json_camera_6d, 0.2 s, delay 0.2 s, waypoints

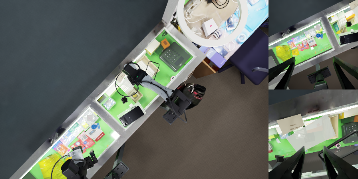R 7 -86 1267, -10 -11 99, 82 -56 2, 51. L -279 361 1059, -14 -32 94, 93 -37 1, 98. Camera 1321, 0 -4 -100
{"right": {"position": [0.007, -0.086, 1.267], "rotation": [-0.557, -0.818, -0.145, 0.825, -0.565, 0.021], "gripper": 0.051}, "left": {"position": [-0.279, 0.361, 1.059], "rotation": [-0.344, -0.874, -0.344, 0.929, -0.370, 0.011], "gripper": 0.098}}

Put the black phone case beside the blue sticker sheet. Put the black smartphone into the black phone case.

{"right": {"position": [0.031, -0.090, 1.251], "rotation": [-0.329, -0.914, -0.238, 0.940, -0.342, 0.015], "gripper": 0.098}, "left": {"position": [-0.238, 0.330, 1.085], "rotation": [-0.199, -0.916, -0.347, 0.976, -0.219, 0.017], "gripper": 0.098}}
